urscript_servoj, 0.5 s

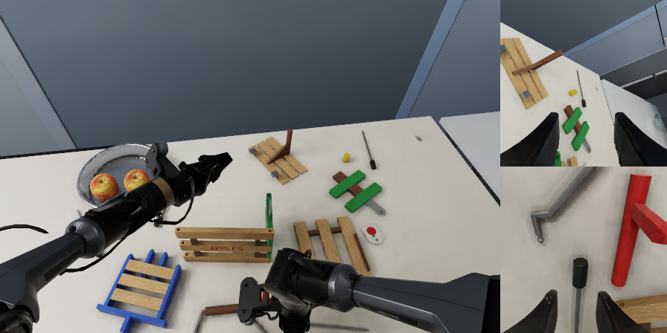R joints 57 100 -56 -11 60 -21, 184 -101 53, -3 -14 -99, 98 -19 0, 27. L joints -14 107 -63 51 -34 -100, 454 25 227, 67 -71 -22, -23 -48 85, 42. Camera 0 7 746, 65 -7 -76, -10 -99 0
servoj([0.9903, 1.7432, -0.9838, -0.1868, 1.0537, -0.3662]) # right
rq_move(186) # right
servoj([-0.2420, 1.8667, -1.1046, 0.8849, -0.5977, -1.7452]) # left
rq_move(147) # left

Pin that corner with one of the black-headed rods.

servoj([0.9907, 1.7902, -0.9250, -0.2130, 0.9533, -0.3325]) # right
